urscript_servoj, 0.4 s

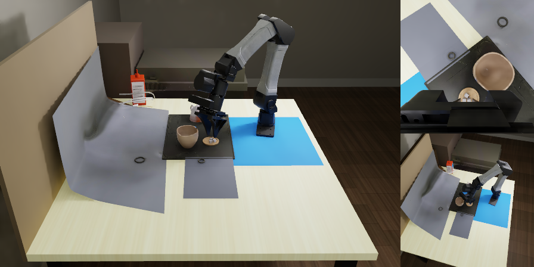R joints 42 79 45 -31 -8 -19, 192 188 44, 21 37 -91, 89 -46 2, 29. Camera 1 1437 723, 16 -87 -47, -98 -19 0
servoj([0.7415, 1.3861, 0.7828, -0.5463, -0.1345, -0.3245])
rq_move(156)

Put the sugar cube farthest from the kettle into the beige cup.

servoj([0.7381, 1.4417, 0.7814, -0.4960, -0.1443, -0.3241])
rq_move(155)
